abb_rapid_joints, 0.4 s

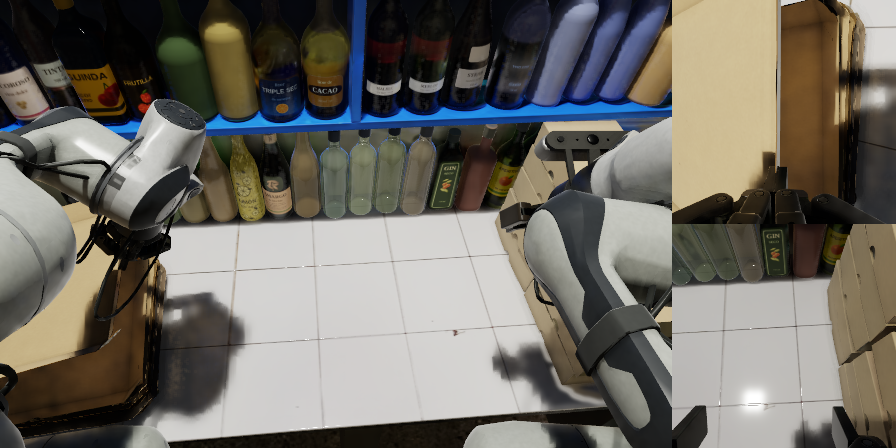R joints -5 -64 -6 -162 -1 125 -9, 348 -349 395, 46 1 -89, 1 -100 -1, 87. L joints 8 -26 -18 -148 22 112 -28, 367 351 288, -6 49 -87, 17 -85 -50, 2. Camera -110 -21 962, 64 -1 -77, -2 -100 0
T_ROB_R: MoveAbsJ [-5.0,-63.8,-6.0,-161.9,-1.0,124.9,-8.9], vmax, fine, tool0;
T_ROB_R: g_MoveTo 87.4;
T_ROB_L: MoveAbsJ [8.1,-26.5,-17.8,-147.7,22.4,112.0,-28.4], vmax, fine, tool0;
T_ROB_L: g_MoveTo 2.0;

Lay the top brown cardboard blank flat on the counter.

T_ROB_L: MoveAbsJ [4.4,-20.6,-23.3,-141.7,17.6,109.7,-31.6], vmax, fine, tool0;
T_ROB_L: g_MoveTo 0.0;
